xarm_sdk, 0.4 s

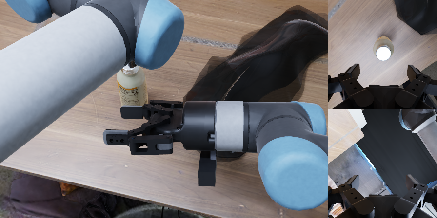R 340 124 287, -12 98 -14, -80 -1 60, 85. L 520 174 244, 0 0 -100, -67 -74 -1, 85. Camera 111 -3 794, 47 10 -88, 22 -98 0
right.set_servo_cartesian([340.2, 124.2, 286.6, 103.5, 51.6, -162.6])
right.set_gripper_position(849)
left.set_servo_cartesian([519.7, 173.9, 244.2, -179.7, 0.0, -42.2])
left.set_gripper_position(850)

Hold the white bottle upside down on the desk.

right.set_servo_cartesian([365.2, 178.5, 278.5, 79.5, 10.8, -188.1])
left.set_servo_cartesian([526.0, 171.8, 234.2, -179.9, 0.0, -42.1])
